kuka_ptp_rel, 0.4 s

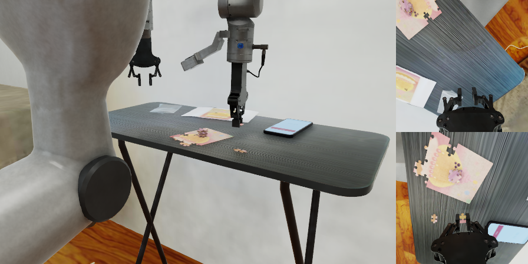R joints 97 32 -115 -102 33 50 53, 373 -93 49, 0 0 -100, 97 23 0, 13. L joints -119 44 131 -106 -18 3 -66, 379 210 120, 0 0 -100, -71 71 0, 23. Camera -292 -451 238, 78 56 -28, 58 -82 0

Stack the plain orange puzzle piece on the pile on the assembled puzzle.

R: PTP_REL {A1 1.23, A2 -11.28, A3 -1.82, A4 1.03, A5 -6.46, A6 -13.17, A7 3.54}
R: GRIP(6.8)
L: GRIP(22.4)
